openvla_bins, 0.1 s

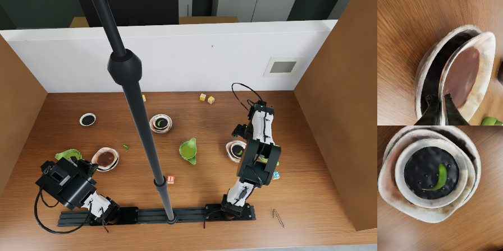R 271 88 971, -2 55 83, 80 51 -32, 100. L -445 195 982, 31 -14 94, 34 -91 -25, 5. Camera 995, 2 -56 -83

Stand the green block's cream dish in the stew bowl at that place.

128 128 128 128 128 128 254 128 128 128 128 128 129 0
